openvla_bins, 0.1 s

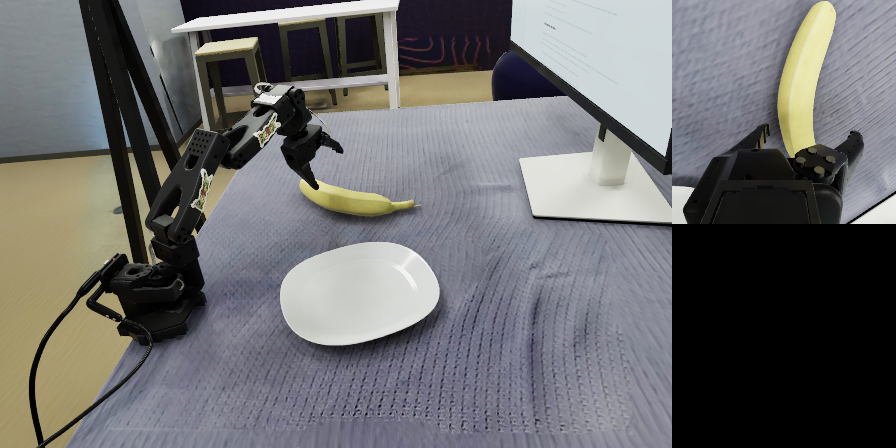R -25 -76 822, 28 71 64, 58 -66 48, 68. Camera 409, -11 -86 -49

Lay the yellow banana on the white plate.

128 128 128 128 128 128 152
